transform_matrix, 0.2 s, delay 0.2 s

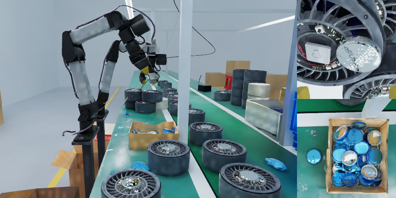R 280 -216 315, 48 -1 -88, 0 -100 1, 94. L 311 301 196, -9 30 -95, -93 -36 -2, 64. Camera 255 -1132 369, 4 98 -19, 100 -4 0
right matrix: 0.876 -0.003 0.482 0.280 0.000 -1.000 -0.006 -0.216 0.482 0.005 -0.876 0.315; gripper: 0.094
left matrix: 0.350 -0.932 -0.094 0.311 -0.881 -0.361 0.304 0.301 -0.318 -0.024 -0.948 0.196; gripper: 0.064

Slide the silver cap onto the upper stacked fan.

left matrix: 0.291 -0.946 -0.140 0.304 -0.894 -0.322 0.313 0.302 -0.341 0.034 -0.939 0.192; gripper: 0.063
